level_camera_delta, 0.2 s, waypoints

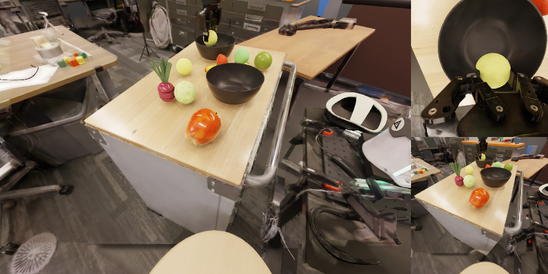R 16 240 777, -1 100 0, -54 -1 -84, 48. Camera 310, -1 75 67, 100 1 0

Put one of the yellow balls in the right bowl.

R493502505500502498460
